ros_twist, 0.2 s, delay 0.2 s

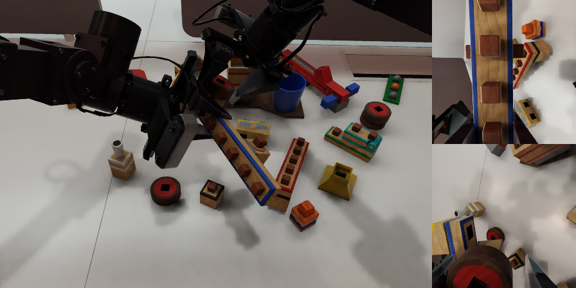R 384 25 164, -1 58 -82, 26 -79 -56, 68. L 311 29 157, 7 -89 -45, -22 43 -88, 31. Camera -74 40 533, 68 -2 -74, 0 -100 2

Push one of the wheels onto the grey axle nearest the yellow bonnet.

right_twist: {linear: {x: -0.001, y: 0.001, z: 0.003}, angular: {x: -0.01, y: 0.02, z: 0.00}}
right_gripper: {position: 0.069}
left_twist: {linear: {x: 0.003, y: -0.002, z: 0.000}, angular: {x: 0.00, y: 0.00, z: 0.01}}
left_gripper: {position: 0.000}
